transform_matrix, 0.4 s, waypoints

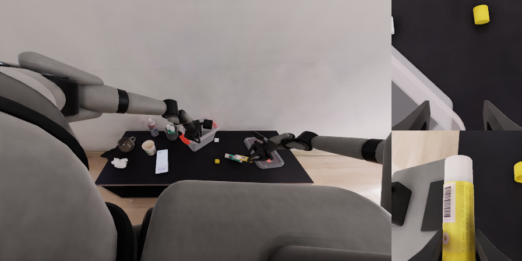R 355 -195 130, -32 81 -49, 89 9 -44, 23. L 446 53 163, -2 -45 -89, -99 15 -6, 40. Base. Camera 61 60 623, 70 2 -72, 4 -100 0
right matrix: 0.310 0.894 -0.324 0.355 0.582 0.091 0.808 -0.195 0.752 -0.438 -0.492 0.130; gripper: 0.023
left matrix: -0.165 -0.986 -0.017 0.446 -0.877 0.154 -0.455 0.053 0.451 -0.060 -0.890 0.163; gripper: 0.040
base: 0.000 0.000 0.000

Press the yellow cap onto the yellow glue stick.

right matrix: 0.313 0.892 -0.326 0.354 0.581 0.092 0.809 -0.196 0.752 -0.442 -0.490 0.131; gripper: 0.000
left matrix: -0.019 -1.000 -0.013 0.396 -0.755 0.023 -0.655 -0.025 0.655 -0.003 -0.756 0.087; gripper: 0.041
